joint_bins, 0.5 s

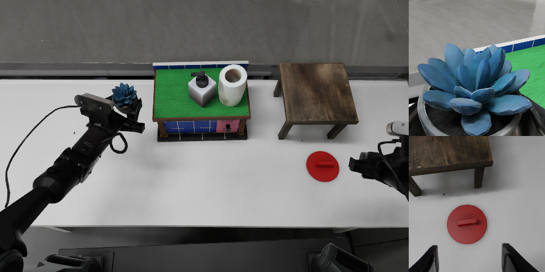R joints -31 46 -54 14 66 -22, 202 -358 283, 59 -10 -80, -17 -99 0, 45. L joints -12 83 -35 23 -28 -18, 395 195 220, 90 -32 -31, -34 -94 -1, 59. Camera 3 5 849, 42 -1 -91, -2 -100 0

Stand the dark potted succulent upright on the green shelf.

128 128 128 128 128 128 119 100 153 90 123 143 129 48
